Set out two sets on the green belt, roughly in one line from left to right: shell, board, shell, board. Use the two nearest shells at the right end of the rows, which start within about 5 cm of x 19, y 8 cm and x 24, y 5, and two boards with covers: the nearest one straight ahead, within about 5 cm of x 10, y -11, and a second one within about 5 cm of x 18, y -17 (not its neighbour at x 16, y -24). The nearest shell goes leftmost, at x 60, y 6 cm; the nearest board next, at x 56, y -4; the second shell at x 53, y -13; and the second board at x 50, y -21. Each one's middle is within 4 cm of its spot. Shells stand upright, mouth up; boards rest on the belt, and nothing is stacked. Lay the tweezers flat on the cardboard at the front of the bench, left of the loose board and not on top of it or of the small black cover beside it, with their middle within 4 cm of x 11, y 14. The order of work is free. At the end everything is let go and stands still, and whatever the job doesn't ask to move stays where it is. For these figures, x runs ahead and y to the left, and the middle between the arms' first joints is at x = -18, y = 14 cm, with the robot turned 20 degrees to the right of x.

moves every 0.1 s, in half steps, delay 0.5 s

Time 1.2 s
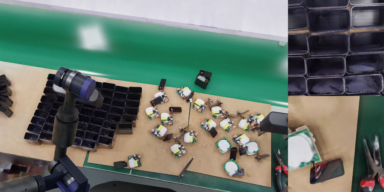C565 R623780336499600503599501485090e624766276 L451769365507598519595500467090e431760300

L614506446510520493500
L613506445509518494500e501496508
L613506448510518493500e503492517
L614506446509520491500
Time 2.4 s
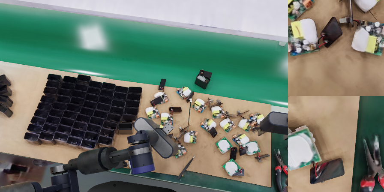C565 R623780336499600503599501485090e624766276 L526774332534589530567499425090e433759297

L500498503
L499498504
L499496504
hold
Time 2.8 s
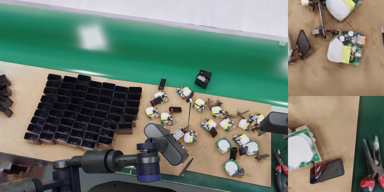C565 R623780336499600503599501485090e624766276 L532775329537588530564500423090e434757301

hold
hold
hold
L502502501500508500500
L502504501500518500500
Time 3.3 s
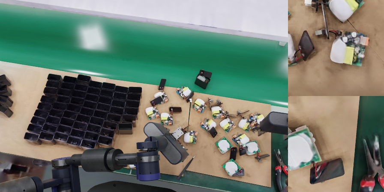C565 R623780336499600503599501485090e624766276 L532775329536588530564500423090e433756303

L502510501499536502500e464490565
L502512501499550502500e450482587
L500514503500564500491
L502516504501572498491
L500518503500574500492
L503516500497574500494e475458570
L502518501497574500493e488450565
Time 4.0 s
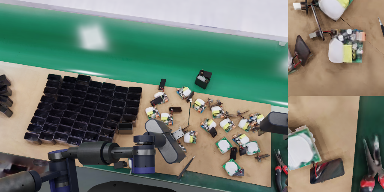C565 R623780336499600503599501485090e624766276 L533777329541589522546500411090e429755310

L501516506500574500494
L500514503500574500493
L502516501497574500494
L504512501499568502494
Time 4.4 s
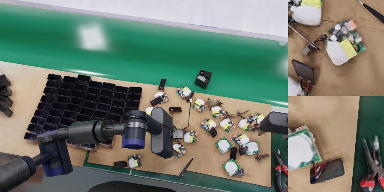C565 R623780336499600503599501485090e624766276 L533780328547588496491501400078e421750324

L502514504500560500495
L506524495500538500500
L510536483499516502500
L511540481500506500500
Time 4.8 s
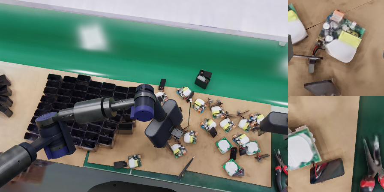C565 R623780336499600503599501485090e624766276 L533784330537588471437501422069e423740335

L511536481e502502497
L507532483e499498502
L505526489
L503514495500500500460
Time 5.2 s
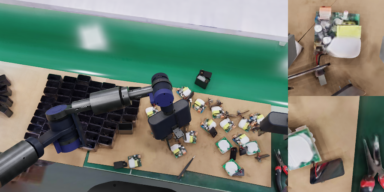C565 R623780336499600503599501485090e624766276 L534789329523588460413500450064e433731336

L501504498500500500460
L500500500500500500460
L500500500500500500461
L500500500500500500461
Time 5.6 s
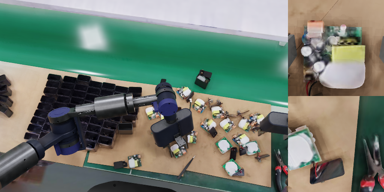C565 R623780336499600503599501485090e624766276 L536796325523588459412500452064e434731335

L500500500500500500461
L500486500
L500474500
L499450502
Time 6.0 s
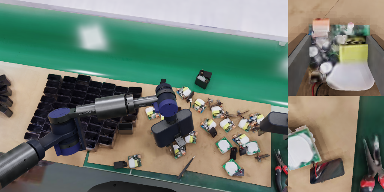C565 R623780336499600503599501485090e624766276 L536797325523588459412500452040e434731334

L500426500e499464526
L502440501e499466526
L500462503
L499480502
L500494500
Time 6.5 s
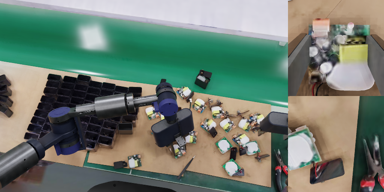C565 R623780336499600503599501485090e624766276 L536794325523588459413500451040e434730335

hold
hold
L496494512
L494488523
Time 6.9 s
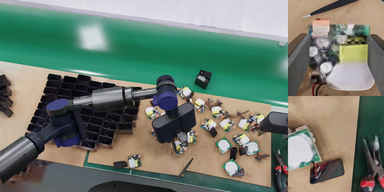C565 R623780336499600503599501485090e624766276 L536783325523588459413500451040e434725339

L486484551500482500490
L478482575500466500490
L473490601500446500490
L468500617500428500490
L464502619500426500490
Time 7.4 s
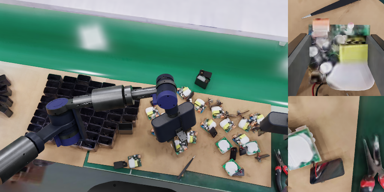C565 R623780336499600503599501485090e624766276 L536781326523588459412500452040e433724340

L462502623500426500490
L462502623501424498490
L464502619501426498490e461534489
L463502621500426500490e479530485
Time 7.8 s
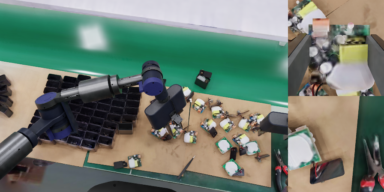C565 R623780336499600503599501485090e624766276 L531778344534588468433499426040e423726345

L466504618500424500490
L464502619502426501490
L463502621502426501490
L466510618501434498490e523502492
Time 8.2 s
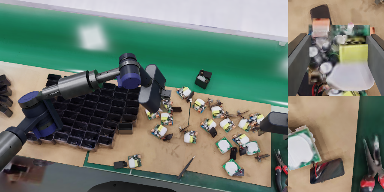C565 R623780336499600503599501485090e624766276 L523779370546588493486499401040e409731348

L466518618503444500490e533498491
L465534612500456500490
L467544609500466500490
L469546603500474500490
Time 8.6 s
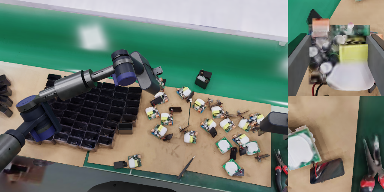C565 R623780336499600503599501485090e624766276 L516780396542589519542499409040e407734346

L473542596500480500490
L483544566500486500490
L487548542500490500490
L493538520
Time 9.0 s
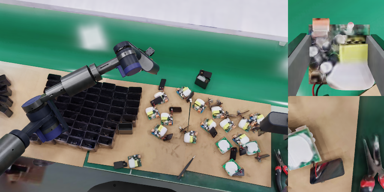C565 R623780336499600503599501485090e624766276 L508785421532588535574500433040e412732346

L500524503
L500514500
L501504498
hold
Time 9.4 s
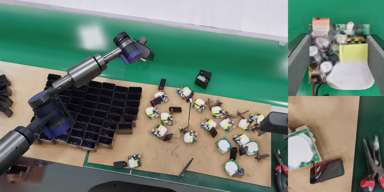C565 R623780336499600503599501485090e624766276 L502795439526588539583500444040e419726347

hold
hold
L500500500500500500521
L500500500500500500521
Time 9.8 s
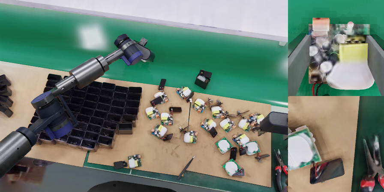C565 R623780336499600503599501485090e624766276 L502799441526588540584500445040e421726346

L500500500500500500515
hold
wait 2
R489496502 L496488495
R479490502 L493476490
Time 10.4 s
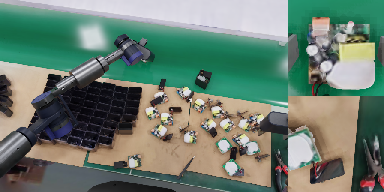C565 R623780336499600503599501485090e624765276 L502799441526588540584500445061e421726346

R453478504 L485456472500502500500
R431470505 L480436459500504500500
R406470505506500499500 L484432432503516500500
R389470505508498499500 L482438411503524500500
R381482502514496498500e439506506 L484442395501528498500
R380494501520498497500e440514487 L480448390501530498500e446546476
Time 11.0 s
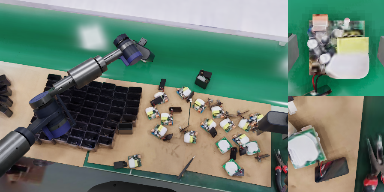C565 R620779336499600503599501485090e621765278 L502795438526588539583500445061e417728347

R380504496514496498495 L480458383502534497500e446552469
R381510492508496499495 L476474382502536497500
R381512492511496498495 L473486378502540497500
R378512492511496498500 L475492377503544495500
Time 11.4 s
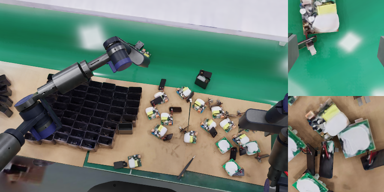C565 R600773337501600508599501485090e609765283 L498781422532587537575500434061e403735347

R395510492511498498500 L473494375501544496505
R411508494511498498500 L470496376501544496505e457540457
R437506495508498499500 L474494374502544494500e465542453
R463504496506498499500 L471500374501542496500
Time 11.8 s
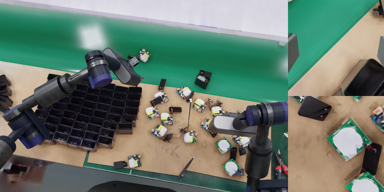C565 R574774337502598518599500487085e595768280 L494773397543586528555500416061e391744341

R484502498 L475496387500538497500
Re513500506 L479496402498534499500
Re514500508 L485498435499524504505e506514485
L489500463500512507505e521510491
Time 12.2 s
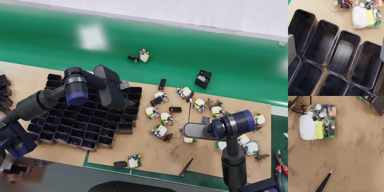C565 R553776335503596526599500489083e583769275 L488771370553584513523501403065e379751334

L497500480500506503500
hold
hold
hold
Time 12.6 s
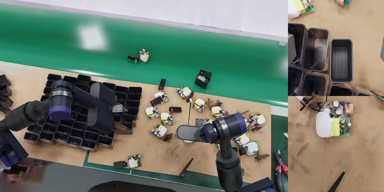C565 R549776335503596528599500489083e581769274 L483770347555583498496500400067e373755329

hold
R498512496504500501492 L502504501499498502495
R496524492508500499492 L502508501500498503495
R494548484506500499486 L503516502501496498481
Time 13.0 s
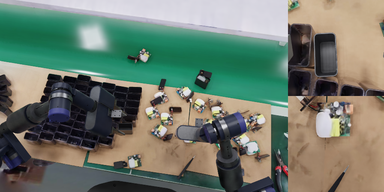C565 R549776335503596528599500489083e582769274 L482770344553584495492500400070e375756328

R493568478502500501488 L506526502501494496482
R497562493508500499494 L504534501499494494474e494528459
R500552510520500497500 L506538502499494494478e495530452
R503544517522500496500 L506544499498494496482
R503536520521500498500 L503548500500496497488
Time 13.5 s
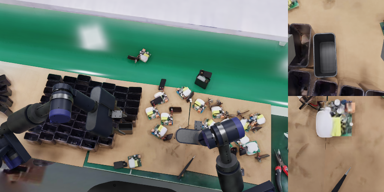C565 R548780334503595532599500489072e584771269 L483771344553585496493500400060e375757327

R504532515514500498500 L502548501
R504528512508500499500 L498546499
R501514506 L498536499e502516470
L500530500e506516470
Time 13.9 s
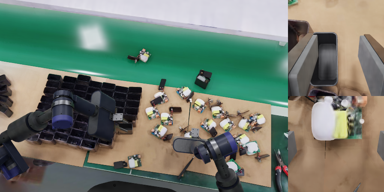C565 R547792334504591541599500489063e591776256 L484778344557582499497500400027e373762319

R500500500500500500460 L501516498497500500481
R500500500500500500460 L500504500500500500481
R500500500500500500460
R500500500500500500460
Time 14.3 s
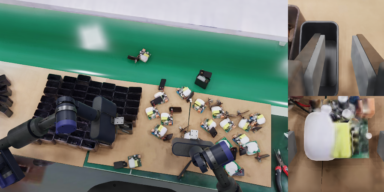C565 R548798338505587550599501489062e596777249 L485788344558582499498500400020e370765313

R500500500500500500460
R500500500500500500460
R500486500497500500490 L500490500
R501472498 L500480500
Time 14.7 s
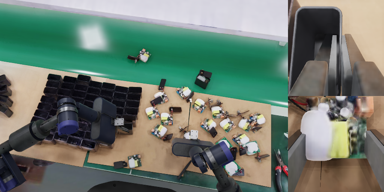C565 R548798338505587550599500489042e597777249 L484791344557582499498500400003e370766310

R500448500489500502490 L500456500
R500428500479500502490 L500434500
R499438502484500501490 L502428501499500502498e542492527
R496458502492500501490 L502430501e551490529
R499480502 L502448501500500503498
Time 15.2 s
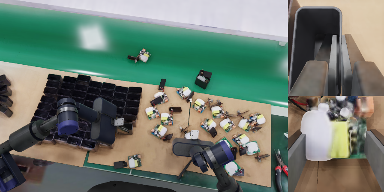C565 R549797338506587549599500488042e596777251 L484791344557582499499500400003e371766311

R499494502 L502468501
Re510500507 L502484501
Re511500505 L502496501
hold
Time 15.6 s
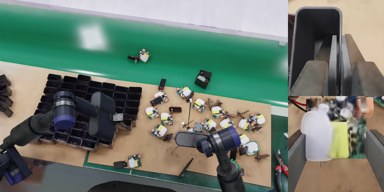C565 R549784338505592539599499488042e588774263 L484778344556583499499499400003e376764316

hold
hold
hold
R499494512 L498496513
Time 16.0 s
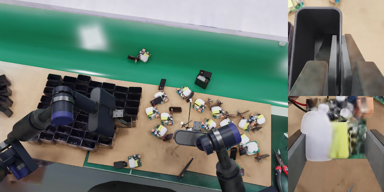C565 R548783337504592538599500489042e587773266 L484771344555584499499500400003e381762320

R498488523 L499494526
R496484554503496500490 L496492561500486500498
R492484580504490501490 L494494589500472500498
R490490608507486500490 L492496615501460498498e523500502
R487498623507484500490 L490498628501452498498e533502499
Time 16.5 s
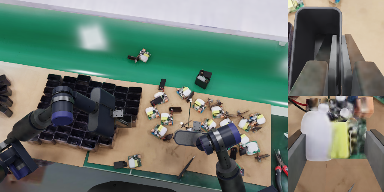C565 R548782338504592538599500489042e587772267 L484771345555583499499500400003e381762320

R485504624507482500490 L491500631501448498498
R488502624507482500490 L491500631501450498498
R487502626507482500490 L489498630501450498498
R485502624507482500490 L489498630503450500498
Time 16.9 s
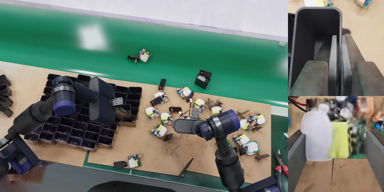C565 R547780351502592540600500494042e586769275 L483770359555583507513500401003e382760323

R487502623507484500490 L490508628503454500498e550482516
R490506625506484502490 L490514628503456500498e554480517
R499520622503488502490 L492532622500464500498
R507534618503492502490 L492546619500472500498
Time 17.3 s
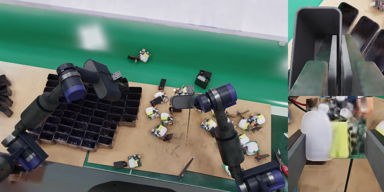C565 R544781377497589545600500508042e588763288 L481770387549583527550499413003e389759325

R514542605 L491554609500480500498
R519552597 L493564600500486500498
R517554569 L495562573500490500498
R510548544 L498554548500494500498
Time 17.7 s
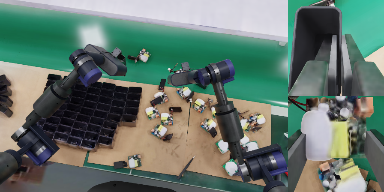C565 R541783404490587548598500521042e588754300 L479773415537582544576500435003e397755330

R504538522 L498542523
R501526506 L500526507e510508490
R500512500e489504495 L500516500e510508490
Re489502495 L501504498
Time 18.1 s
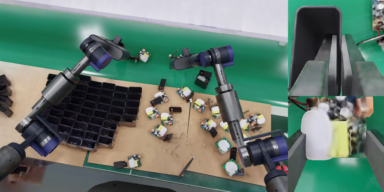C565 R544793426488587549597500524042e587745309 L477786438530582548585500447003e402749335

hold
hold
hold
R500500500500500500519 L500500500500500500515
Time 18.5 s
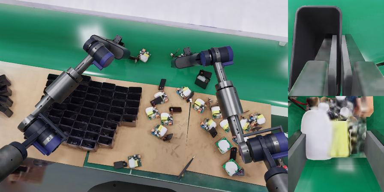C565 R547800431488586549597500523042e587743311 L477793443529582549586500449003e404749335

R500500500500500500519 L500500500500500500515
R500500500500500500513 L500500500500500500506
hold
hold
hold
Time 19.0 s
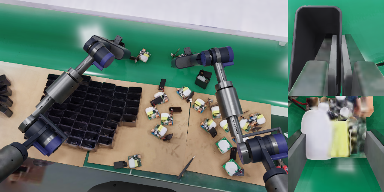C565 R547800431488586549597500523044e586743311 L477793443529582549586500449007e404749335

R502488494 L500488500
R502476487 L500474500
R502456470 L501450496
R504438453 L501432491
R489440429 L505444462501508498500
R473446410500502497500 L506466433501516498500
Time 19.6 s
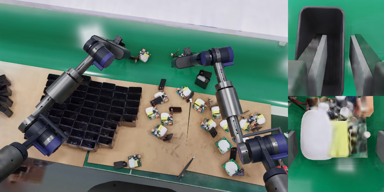C565 R546800431488586549597500523060e586744311 L477793443529582549586500449017e405749335

R477462391495510497500 L506482401499522502500
R485474379490518497500 L510476385500528500500
R499492374482526497500e464530455 L509484377500532500505e482546446
R506504370480532498500e461526455 L508490371500536500505e483544444
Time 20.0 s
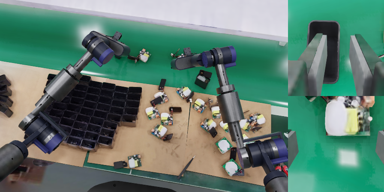C565 R545789422487586549597501524060e586748307 L478782440530582549585501448017e404748336

R509506369478536499500 L512496369498540499511
R509506369478534499500 L510500372498542499510
R509504369479534502500 L511500370501544498512
R509506369479534505500 L510500372501546498509
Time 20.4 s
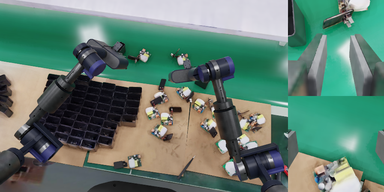C565 R543781399495589545599499513060e584755299 L479776419538582543574501433019e399755329

R510506372481534506500 L510502372498546499512
R508504371479534505500 L510502372498546499510e497522459
R508506371480536508500e495522452 L509502387500540500509e506520460
R509506369481536509500e501524447 L510502399500534500507
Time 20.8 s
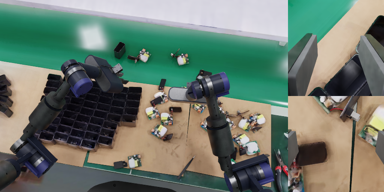C565 R545782371505595530599499486060e577760289 L482775392550581529550500413035e394763319

R510504385484530508500 L506502433500524500505
R507504400486526510500 L503500461498514499500
R503504448492514504500e488508465 L501500481498506499500e507504490
R501502474496506502500 L501500496
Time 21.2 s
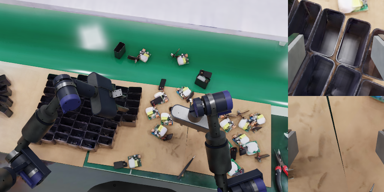C565 R546783343507599514592499460060e572765278 L484775364558581511517501401053e390767312

R500500486e487500484 Le504500498
R501500481497504500500
R500500486
R501500496
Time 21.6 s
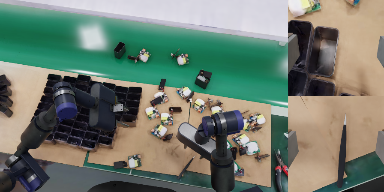C565 R548784320502600502581499441060e571769267 L485775351559581501501500400060e390769308

hold
hold
R493510507500502500494 L500502500500502500495
R485520511500502500494 L502504501500504500495
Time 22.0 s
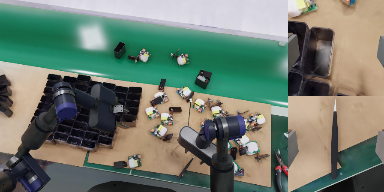C565 R548784316501600500579499439060e569769263 L485775350559581500501499400060e391769307

R486526492500502503482 L505510503500506500484
R492528473500504503483e523516467 L507514505502510501485
R491540474500504500482e530518468 L508514506502512501478
R492554484500502500486 L510516507500512500481
R493546493500500500495 L507528505500510500487
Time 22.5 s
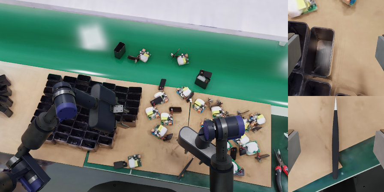C565 R547785317501600500578499438056e569770262 L485775350559581500500500400057e391769307

R498534496 L502540504500506500492
R501518498e528508505 L500540503e500510476
R501504498e530506516 L501540498e502512472
L502534497
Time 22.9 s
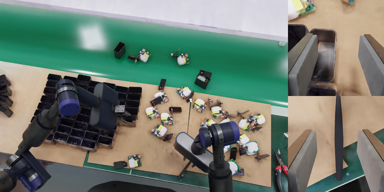C565 R544792313500600500577501436029e571772256 L487778351558581496492500400029e391768309

L498528499
L500514500500500500481
Re510502507 L500504500500500500481
Re510502507
